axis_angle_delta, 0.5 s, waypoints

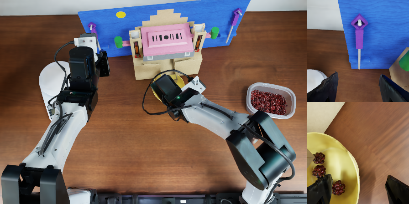R 358 -48 40, 47 -14 -87, -67 -70 -25, 60. L 450 233 200, 86 9 -50, 10 -99 0, 55. Camera 29 38 895, 35 1 -94, -1 -100 -1

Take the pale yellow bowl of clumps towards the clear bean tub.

right position: 0.0 0.0 -0.1; rotation: -0.66 0.58 0.48 0.1; gripper: 1.6
left position: 0.0 0.0 0.0; rotation: 0.09 -0.62 -0.78 0.1; gripper: 5.5
